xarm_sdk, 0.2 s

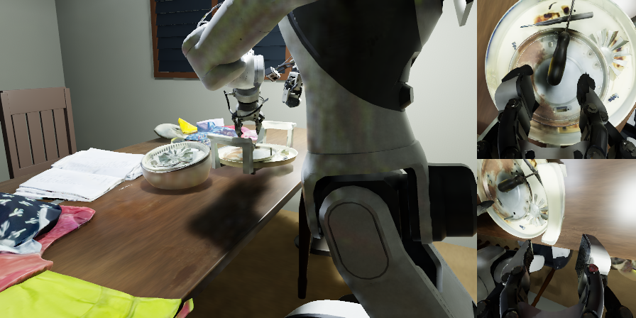R 312 -492 192, 20 36 -91, -7 -92 -38, 56. L 364 -273 112, 22 -50 -84, -88 -48 5, 49. Camera -191 800 332, 47 -85 -25, -87 -49 0
right.set_servo_cartesian([312.3, -491.6, 192.4, -157.6, -9.1, -7.8])
right.set_gripper_position(398)
left.set_servo_cartesian([363.7, -272.8, 112.4, 176.4, -32.6, -59.7])
left.set_gripper_position(350)

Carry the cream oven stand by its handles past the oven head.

right.set_servo_cartesian([312.1, -491.6, 192.2, -157.6, -9.0, -7.8])
right.set_gripper_position(393)
left.set_servo_cartesian([357.2, -242.8, 158.1, 170.9, -29.8, -46.2])
left.set_gripper_position(353)
